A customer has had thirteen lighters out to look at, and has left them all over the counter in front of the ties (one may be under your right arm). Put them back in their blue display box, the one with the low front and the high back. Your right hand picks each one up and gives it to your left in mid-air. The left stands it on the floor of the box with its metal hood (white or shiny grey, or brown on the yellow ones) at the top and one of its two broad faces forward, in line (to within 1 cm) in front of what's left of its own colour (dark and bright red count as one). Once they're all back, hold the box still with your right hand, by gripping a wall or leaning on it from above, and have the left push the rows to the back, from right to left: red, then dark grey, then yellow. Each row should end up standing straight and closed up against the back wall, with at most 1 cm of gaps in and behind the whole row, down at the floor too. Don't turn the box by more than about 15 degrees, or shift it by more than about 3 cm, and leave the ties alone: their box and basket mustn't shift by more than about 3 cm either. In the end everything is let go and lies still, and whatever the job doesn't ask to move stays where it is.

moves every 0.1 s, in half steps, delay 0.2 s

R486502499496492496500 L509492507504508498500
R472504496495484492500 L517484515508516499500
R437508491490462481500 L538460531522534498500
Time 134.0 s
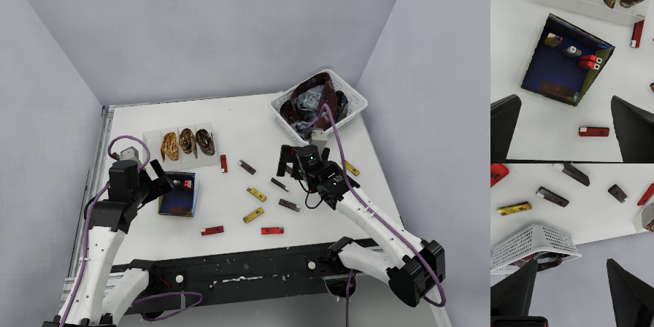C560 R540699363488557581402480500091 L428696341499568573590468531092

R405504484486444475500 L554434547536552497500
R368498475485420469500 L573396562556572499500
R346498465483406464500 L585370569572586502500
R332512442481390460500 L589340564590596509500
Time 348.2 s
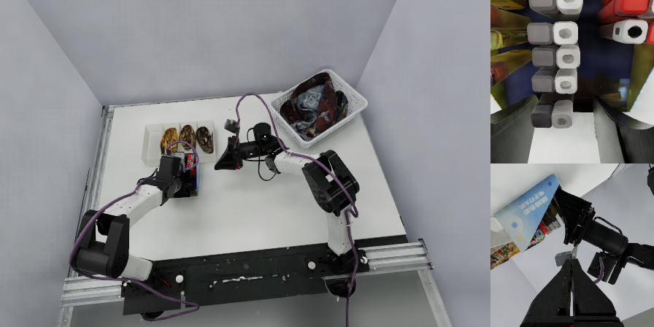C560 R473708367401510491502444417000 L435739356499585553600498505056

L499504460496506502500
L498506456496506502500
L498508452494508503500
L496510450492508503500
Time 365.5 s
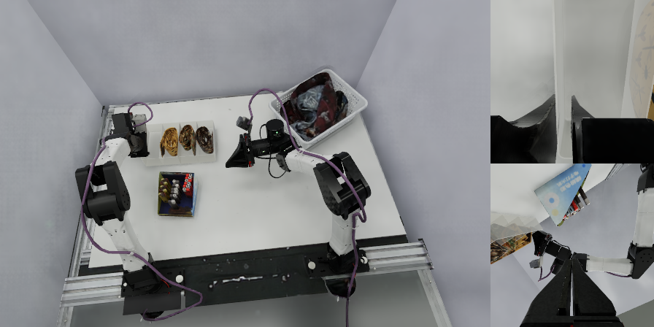C560 R483705368401510491502445417000 L395737397496585553600499509010

L492498499500498500493
L494498500
L496498502
L496498502
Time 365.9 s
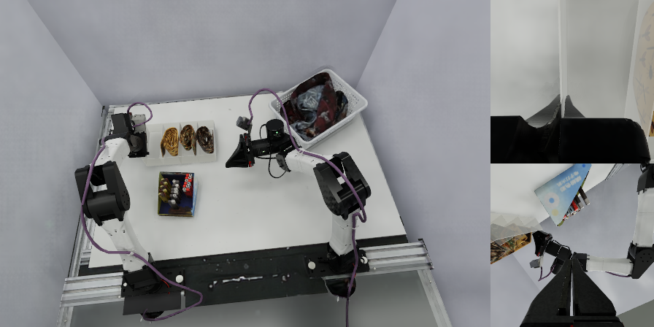C560 R483705368401510491502445417000 L395737397496585553600498509002

L496498502
L496498500
L496498500
L496498496
L497498494
L497498488500496500499
L497498484
L498498476500492500499
L499500470500492500500
L501500464498490500500
L503500460498490500500
L503500458496488500500
L504500454496488500500
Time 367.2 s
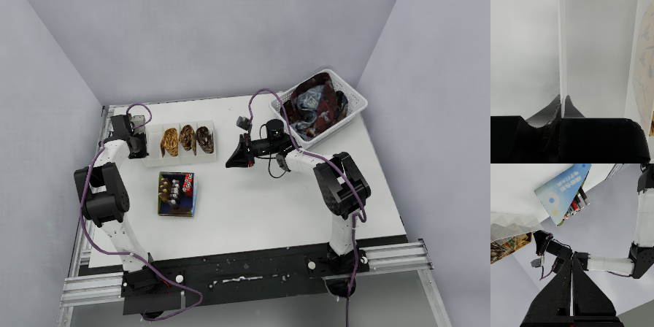C560 R483705368401510491502445417000 L395737396496584555599498511002

L506500456494490500499
L506500456494490500499
L505500460494492500499
L505500462494492500499
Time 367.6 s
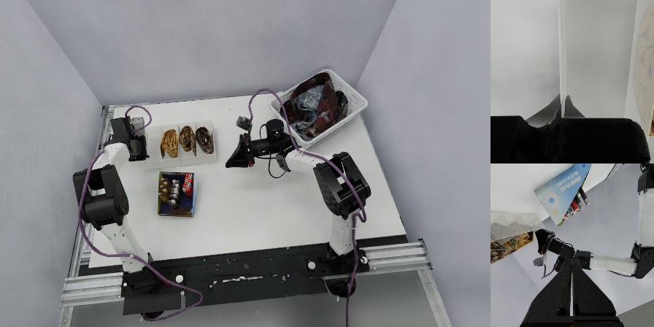C560 R483705368401510491502445417000 L395737393494583555599498514002

L505500466494494500499
L504500470494494500499
L504500470494494500500
L504500470494494500500
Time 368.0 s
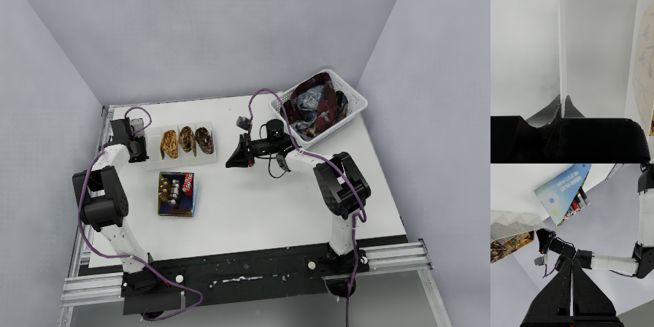C560 R483705368401510491502445417000 L395737392493583555599498515002

L504500474494496500500
L503500482
L503500490
L503500492
